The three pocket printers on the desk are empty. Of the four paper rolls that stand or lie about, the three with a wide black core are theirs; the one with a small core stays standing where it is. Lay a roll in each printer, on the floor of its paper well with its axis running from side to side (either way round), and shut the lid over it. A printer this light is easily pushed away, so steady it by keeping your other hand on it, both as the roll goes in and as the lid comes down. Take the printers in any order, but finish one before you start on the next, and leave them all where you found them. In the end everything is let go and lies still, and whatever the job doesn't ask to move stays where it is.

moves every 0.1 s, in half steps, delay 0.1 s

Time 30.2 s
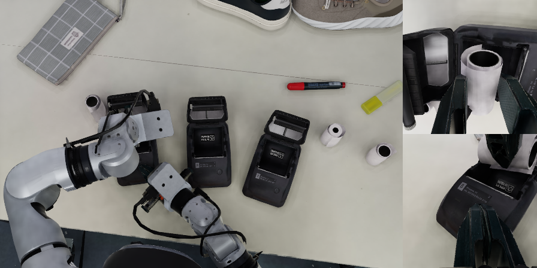C571 R467720309428527563566500575000e526708242 L464713324503595532521530407026e433669287

R508520497493502495500 L504486512
R506520497493502495500 L501492508
R508520497493502495500 L499496504
R508522497493502493500
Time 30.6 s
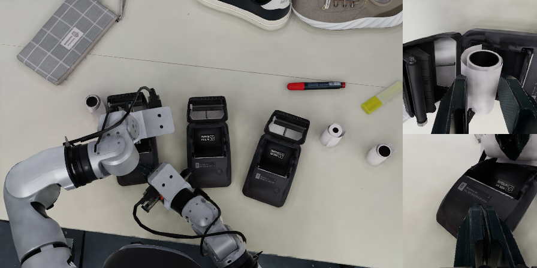C571 R467720309427527563566500576000e526708242 L465712325504594534521532408026e433668287

R508522497493502495500
R508522497493502495500
R508522497493502495500 L498510498
R508522497493502495500 L497520496502498502490
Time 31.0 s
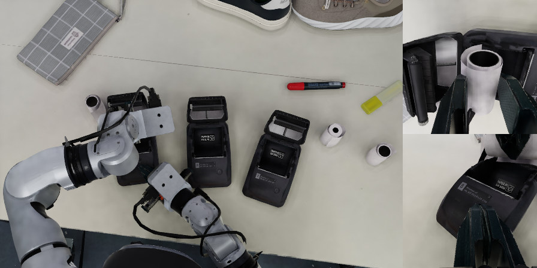C571 R467720309427528563566500575000e526708242 L465713325503594534521533408026e433669287

R508522497493502495500 L497522494
R508520497493500495500 L501518496
R508520497493502495500 L503512495
R508520497493502495500 L499512496
